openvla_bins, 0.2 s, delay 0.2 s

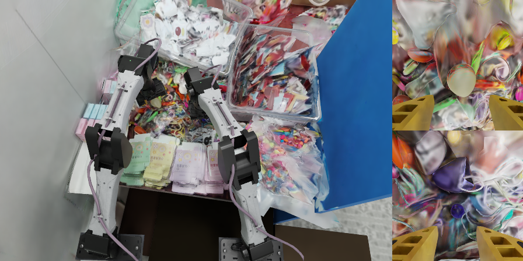R 29 -60 946, 7 25 97, 100 -7 -5, 38. L -166 -125 926, 3 24 97, 90 -43 8, 54. Camera 914, 2 -40 -91

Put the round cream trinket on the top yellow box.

130 135 140 125 129 128 88 130 133 140 124 127 127 145
